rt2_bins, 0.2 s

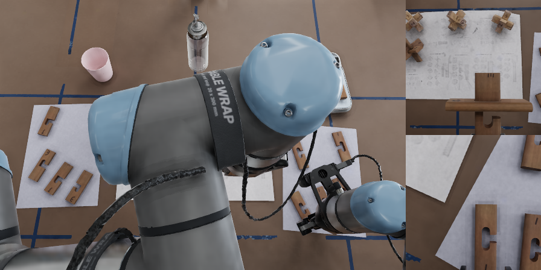R 240 -301 44, 0 0 -100, 39 -92 0, 45. L 307 -84 300, 3 2 -100, -1 -100 -2, 28. Camera 182 -25 809, 34 -1 -94, 0 -100 1

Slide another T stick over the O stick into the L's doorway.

0 129 128 121 128 128 128 125 128 128 128 128 128 128 255
